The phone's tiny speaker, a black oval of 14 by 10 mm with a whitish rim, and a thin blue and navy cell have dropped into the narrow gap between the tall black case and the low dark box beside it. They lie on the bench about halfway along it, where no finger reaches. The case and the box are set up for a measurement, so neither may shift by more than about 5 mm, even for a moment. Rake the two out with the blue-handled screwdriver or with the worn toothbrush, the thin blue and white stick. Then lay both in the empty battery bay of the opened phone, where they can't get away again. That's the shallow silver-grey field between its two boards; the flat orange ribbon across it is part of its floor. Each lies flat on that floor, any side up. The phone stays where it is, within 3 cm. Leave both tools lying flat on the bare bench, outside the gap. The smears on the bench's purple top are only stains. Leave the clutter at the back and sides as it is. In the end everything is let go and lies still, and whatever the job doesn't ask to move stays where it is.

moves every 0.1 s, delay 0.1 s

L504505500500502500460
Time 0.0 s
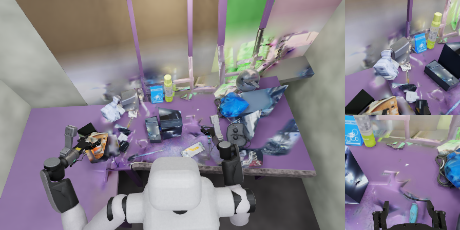C560 R549787390483559579598499521071e573779266 L389753357525559577595501468070e398756241

L508509499499505501460
L517522498498510501463e494487488
L523531498498514502482e491482486
L529545495495518503493
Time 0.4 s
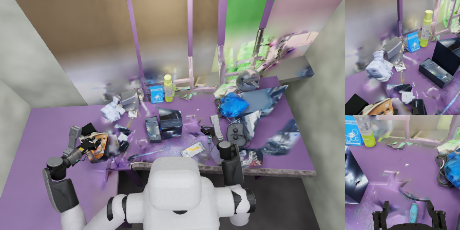C560 R549787390483559579598499521071e573779266 L396760358534560572590503456023e397753240

L535550495495522504500
L538552495495523504500
L538551495495523503500e478476511
L537549495495523503500e475473519
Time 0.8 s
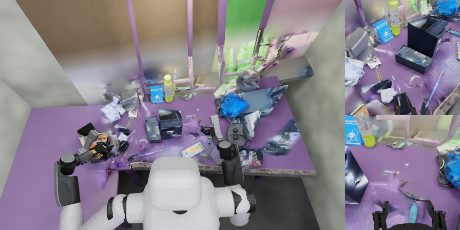C560 R549787390483559579598499521071e573779266 L411779357552565555570504429022e391747241

L534551494495522504500
L536550495495522504500
L537549496496523504500e483486544
L533546497497521504500e491496543
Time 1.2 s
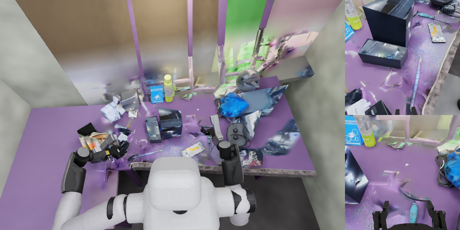C560 R549787390483559579598499521071e573779266 L427800355563571532544502410022e385741252

L527545498497518504500
L520536500498513502500
L516527503499508500500
L507517503500504500500
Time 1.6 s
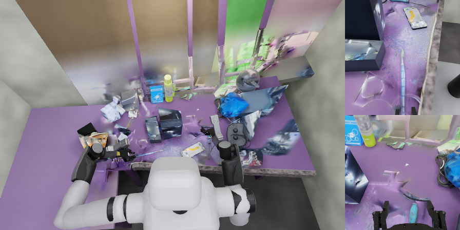C560 R549787390483559579598499521071e573779266 L435816354565574516525500403022e384744264

L504511502e499498508
L500505502e496493505
L498502500
hold
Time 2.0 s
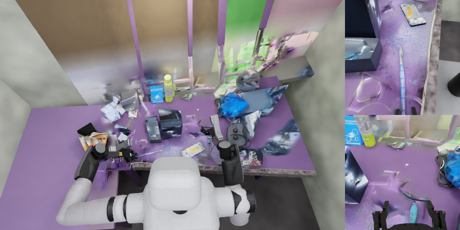C560 R549787390483559579598499521071e573779266 L436819355565574515523500403022e385745266

hold
hold
L501503501
L502507502
L505511503
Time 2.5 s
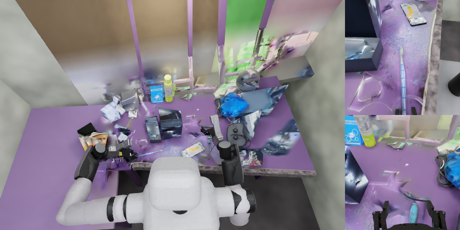C560 R549787390483559579598499521071e573779266 L436820355565574516523500403022e385746267

L506513504
L505511502e501501507
L503509501e499498506
L500507500
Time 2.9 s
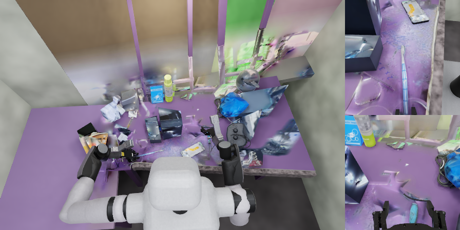C560 R549787390483559579598499521071e573779266 L438824356566574516523500403022e386748269

L500505500
L500505499
L499505498
L499506497499500501479
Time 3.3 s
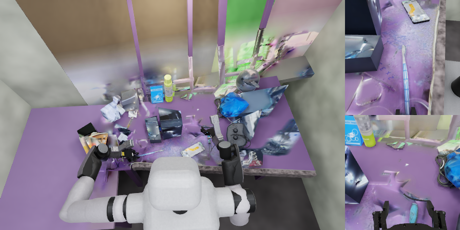C560 R549787390483559579598499521071e573779266 L438824357566574516523501403021e386747270

L499506497499500501479e498496503
L500505497499500500490e497495503
L499505496499501501492
L499505496499500501492
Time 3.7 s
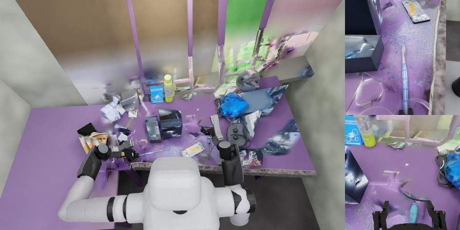C560 R549787390483559579598499521071e573779266 L438824357566573516523501403009e385746270

L499504496499500501492
L499504496
L499505496
L499505496
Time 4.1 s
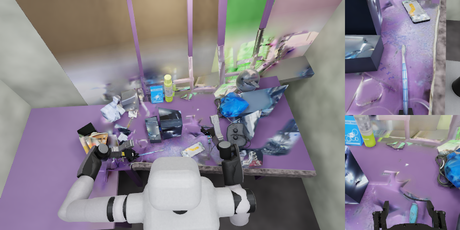C560 R549787390483559579598499521071e573779266 L438824357566573517523501403009e385746270

L499504497
L499500496
L499497496
L501488495497497499492
L503480494496493498492
L505476490494486497492
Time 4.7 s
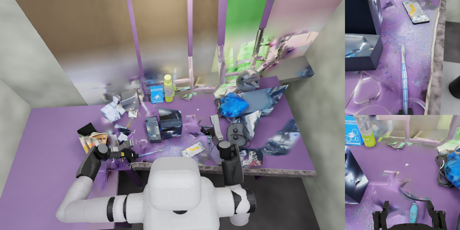C560 R549787390483559579598499521071e573779266 L438821356565574517529497404009e383742267

L508476484491481496492
L510480478489478495492
L511482475488476495492
L513484474486475494492
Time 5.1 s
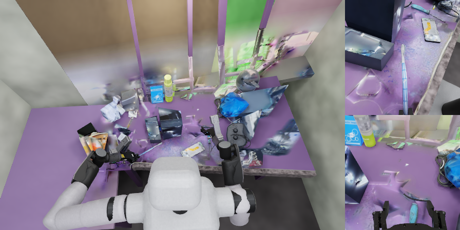C560 R549787390483559579598499521071e573779266 L441811350564571530559480421009e379731260

L515484476486475493492
L517486484486476492492
L520487490486477490492
L523485503488476487492
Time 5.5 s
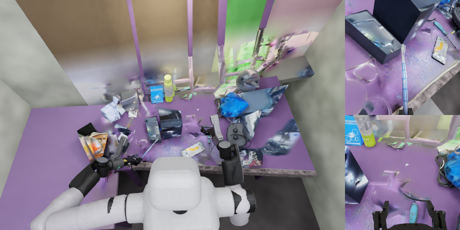C560 R549787390483559579598499521071e573779266 L447806345559571539579459454009e378725253

L524483510489476486492
L526482517489477485492e520546487
L528480521489477483492e524550492
L529479527490478481492
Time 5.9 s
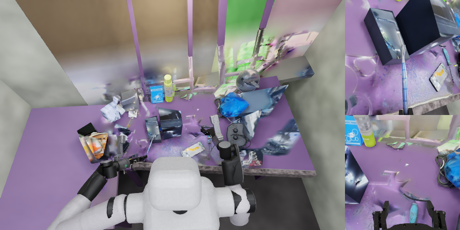C560 R549787390483559579598499521071e573779266 L456801350558566548577437494009e385739248

L527480530490479480492
L525480533489480480492
L523481533489481480492
L521480535489482479492
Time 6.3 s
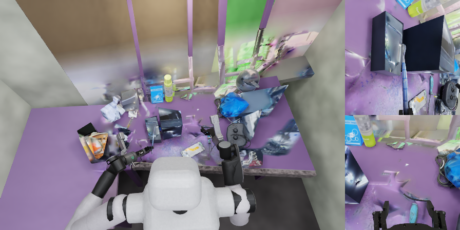C560 R549787390483559579598499521071e573779266 L465794362561557555553419526009e394755252

L519480535488483478492
L514480535487483478492
L512480533487484479492e540531519
L508481532487485481492e545531519
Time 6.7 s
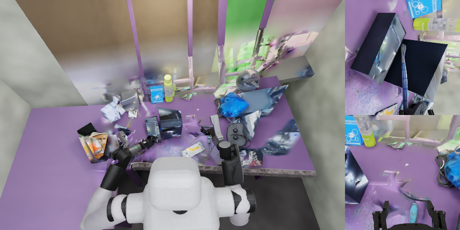C560 R549787390483559579598499521071e573779266 L471788375563550560518416551009e405767261

L506479532487485480492
L503481528489487483492
L502484524491489486492e538516518
L501489517494493490492e539514513
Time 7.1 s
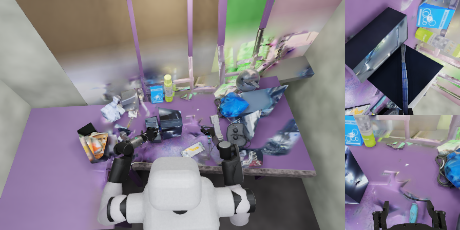C560 R549787390483559579598499521071e573779266 L473783385563545563488425565009e418775268

L501490512496495492492
L499494507498497496492
L500496503e509502502
L499498501e507502500
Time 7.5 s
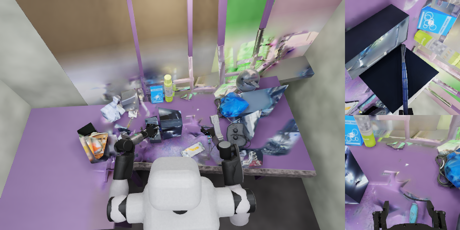C560 R549787390483559579598499521071e573779266 L473781388563543564481429567009e426778271

L499498501
hold
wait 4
L502500500501501500492
L503501499
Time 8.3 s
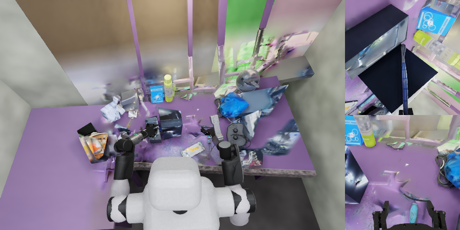C560 R549787390483559579598499521071e573779266 L473780388563542565480428566009e429778271

L504503498502502500492e518504498
L506504497502502501492e522505497
L505508499501501499492
L503511498
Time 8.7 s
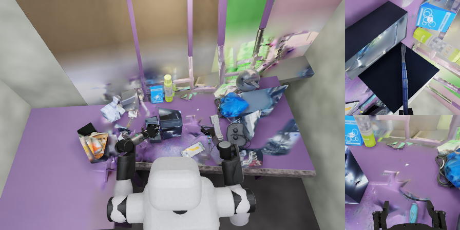C560 R549787390483559579598499521071e573779266 L475781388565541564483426565009e433779270

L501522498
L500528499e511502492
L500530498e513502493
L500525499
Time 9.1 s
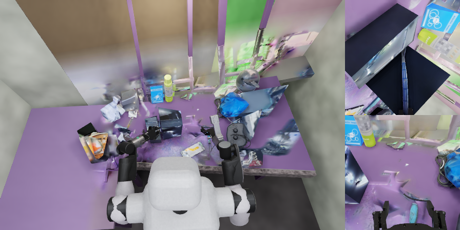C560 R549787390483559579598499521071e573779266 L475791387565541564483426565009e436780268

L500517499
L500511499
L500504500
L501502500
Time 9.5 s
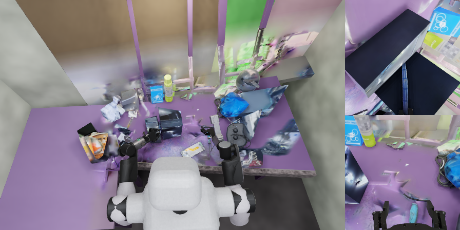C560 R549787390483559579598499521071e573779266 L475795387565541564482426565009e437780267

L501501500
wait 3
L501501498
L501501495
L502501489
L503500485
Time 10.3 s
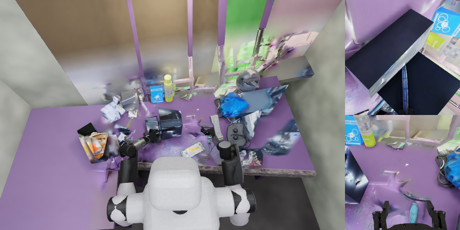C560 R549787390483559579598499521071e573779266 L475796386565541564482426565009e437780265

L503501481
L503501478
L503500475
L504500473
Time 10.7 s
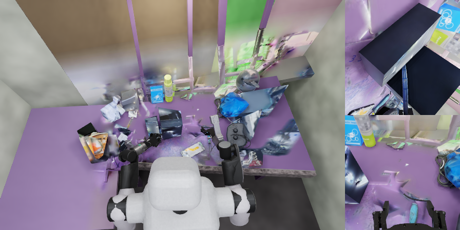C560 R549787390483559579598499521071e573779266 L477796377565541564482426565009e438779257

L504500472
L503500472
L503501471
L504501470501500501492
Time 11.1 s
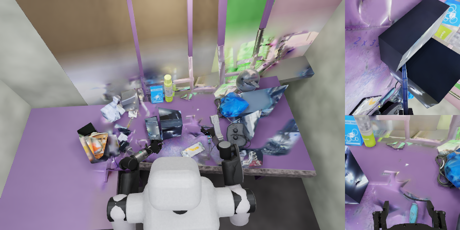C560 R549787390483559579598499521071e573779266 L479796367565541564482426565009e440777245

L504501470
L504501470
L504502471
L504502472e492484471
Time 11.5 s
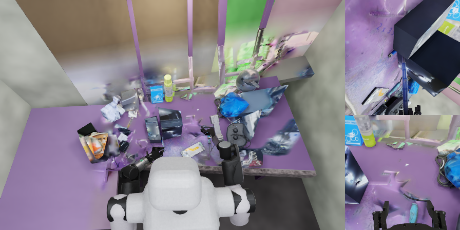C560 R549787390483559579598499521071e573779266 L481796355565540565483425564009e441773234

L503502479500500500492e490486479
L502502485
L501497491502501501492
L501492494504501501492
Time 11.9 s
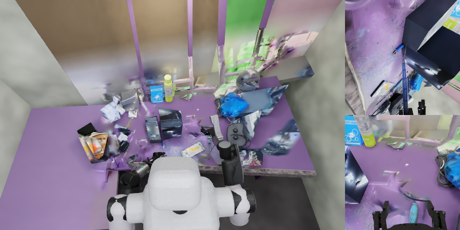C560 R549787390483559579598499521071e573779266 L483796349565540565483424563009e440768226

L501486492508500501492
L501481489512500501492
L497482487512500501492e490481478
L493485489512500502492e487481480
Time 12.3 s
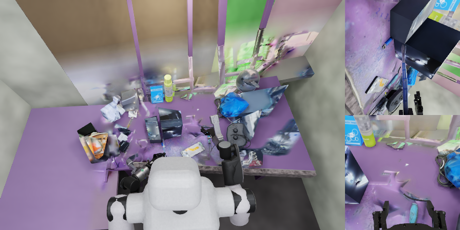C560 R549787390483559579598499521071e573779266 L483789346564530571484415550009e439764221

L480492494510501502492
L468496500507500501492
L467501504504499502492
L476501503503500502492
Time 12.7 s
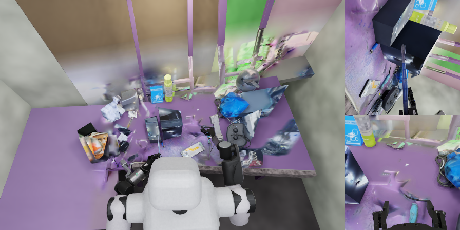C560 R549787390483559579598499521071e573779266 L473786345564523574486409540009e434760217

L488500502
L496501501
hold
hold
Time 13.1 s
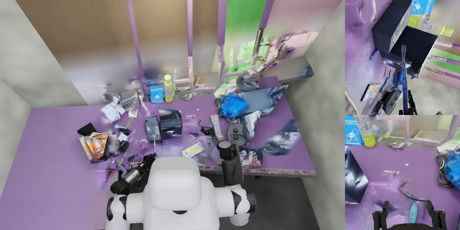C560 R549787390483559579598499521071e573779266 L470787345564523574487409539009e432760218

L498501502500500503492
L497503504500501507492
L494505509501503515492
L492507512502504522492
L491507516503505526492
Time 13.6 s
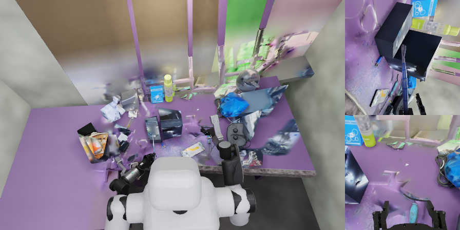C560 R549787390483559579598499521071e573779266 L467791348560536571508409540009e428762221

L491508517503506529492
L490508518503506530492
L491507518503506529492
L491507518503506529492
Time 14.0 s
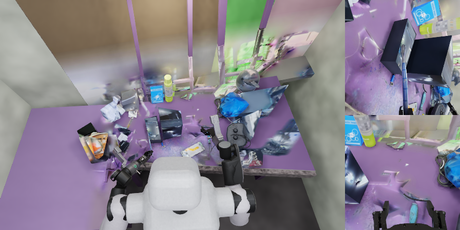C560 R549787390483559579598499521071e573779266 L462797354544560567549422538009e421766231

L491507518503506528492
L490511517503506528492
L488517517502506530492
L487523515501506529492
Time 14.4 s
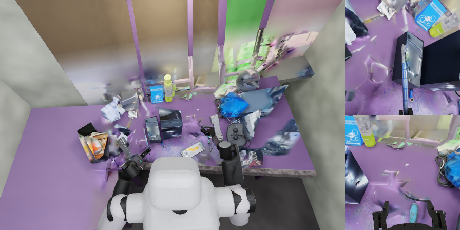C560 R549787390483559579598499521071e573779266 L455803360519573565581450532009e416769244

L486525514502506528492
L483529513501506528492
L484531512501506527492
L487529512501504521492e503505515
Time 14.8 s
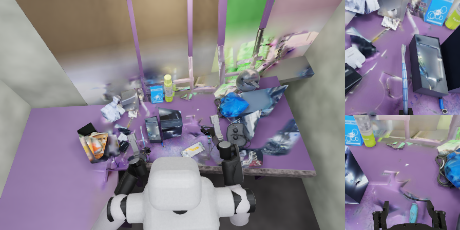C560 R549787390483559579598499521071e573779266 L447813366493575566596488524009e413771253

L491529509500503515492e506505511
L496522506500502508492
L499517504
L500509503
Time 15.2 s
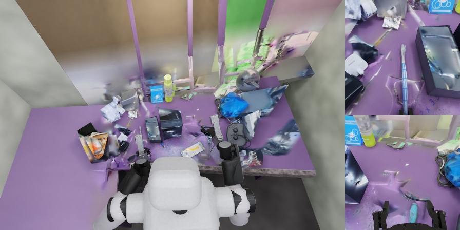C560 R549787390483559579598499521070e573779266 L445823369485573566598501521009e414772257

L499504501
hold
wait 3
L500500501500500500514
L500500500500500500505
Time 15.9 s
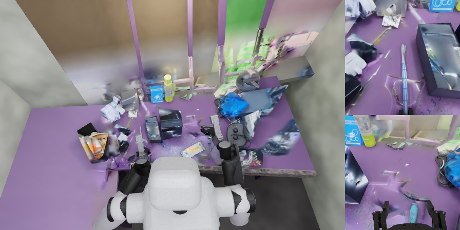C560 R549787390483559579598499521070e573779266 L445824369485573566598501522010e414772257

L500498500500500500507
L500497500
L501493499
L502490498
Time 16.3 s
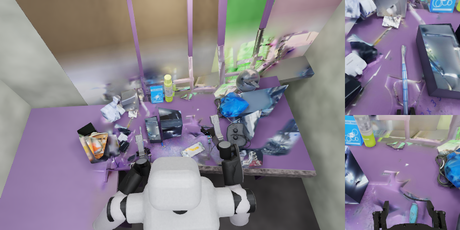C560 R549787390483559579598499521070e573779266 L445823369484573566598501522017e415772258

L515487499
L526487499501501499500
L546491502502503498500
L555496504502503499500e541516507
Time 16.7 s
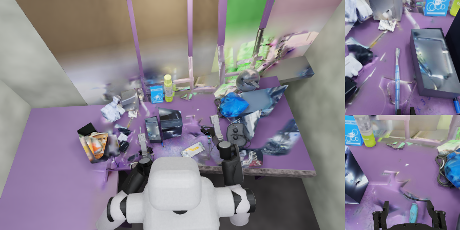C560 R549787390483559579598499521070e573779266 L453818369485572567598501521017e421775259

L559500504502504499500e546515506
L556502503501503499500
L540502502
L527500502501501499500
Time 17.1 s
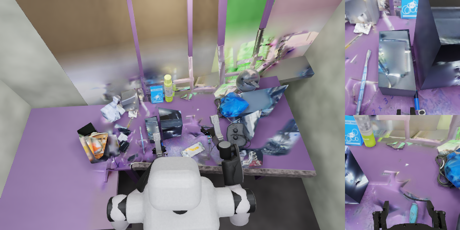C560 R549787390483559579598499521070e573779266 L474818371488571569599500517017e433779262

L512500501
L505500500e507501497
Le505501496
hold
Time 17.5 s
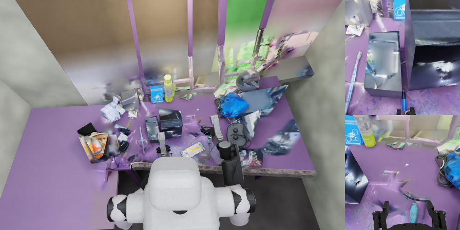C560 R549787390483559579598499521070e573779266 L477818372488570570599500517017e437780263

hold
hold
L499504505499500500505
L498508510499500500505
L497510515
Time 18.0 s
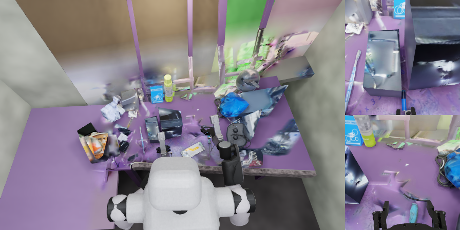C560 R549787390483559579598499521070e573779266 L477820373488571570599500516021e438780264

L498510516
L498508511
L499506505
L500503502501500500496
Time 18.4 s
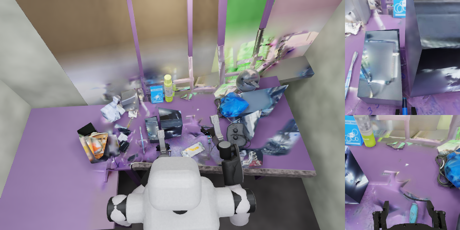C560 R549787390483559579598499521070e573779266 L476824377488571569599500517021e438780267

L500501502
L499501501500500500489
L499501501500500500490
L499501500500500500492
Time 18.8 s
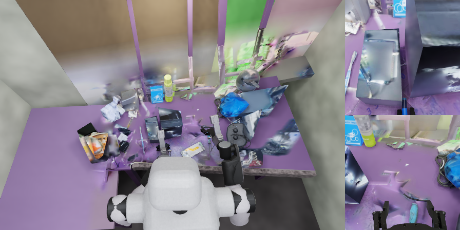C560 R549787390483559579598499521070e573779266 L476824378488571570599500516010e438780267

L499500500500500500494
L500500500500500500495
L500500501500500500495
L500500501500500500495
